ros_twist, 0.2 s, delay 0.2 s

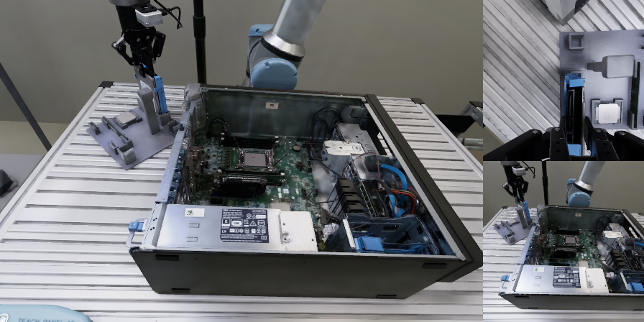R 121 -335 152, -4 -2 -100, 70 -71 -2, 24. Camera 770 -110 476, -70 6 -71, 2 100 6

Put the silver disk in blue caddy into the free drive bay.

twist: {linear: {x: 0.005, y: 0.001, z: 0.130}, angular: {x: 0.00, y: 0.00, z: 0.00}}
gripper: {position: 0.000}
